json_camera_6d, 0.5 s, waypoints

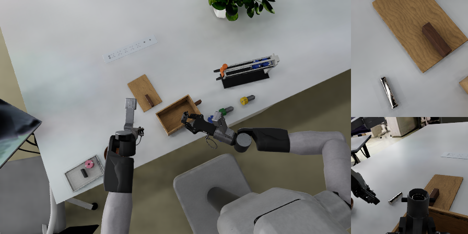R 45 10 985, -89 -37 26, 45 -79 42, 25. L -186 55 1057, -3 -13 99, 100 5 4, 29. Camera 1120, 0 -22 -98
{"right": {"position": [0.045, 0.010, 0.985], "rotation": [-0.053, -0.489, -0.871, 0.445, -0.792, 0.418], "gripper": 0.025}, "left": {"position": [-0.186, 0.055, 1.057], "rotation": [0.053, -0.990, -0.132, 0.998, 0.048, 0.036], "gripper": 0.029}}

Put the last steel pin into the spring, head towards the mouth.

{"right": {"position": [0.045, 0.010, 0.985], "rotation": [-0.052, -0.489, -0.871, 0.445, -0.792, 0.418], "gripper": 0.012}, "left": {"position": [-0.206, 0.057, 1.074], "rotation": [-0.305, -0.949, -0.078, 0.948, -0.311, 0.068], "gripper": 0.028}}
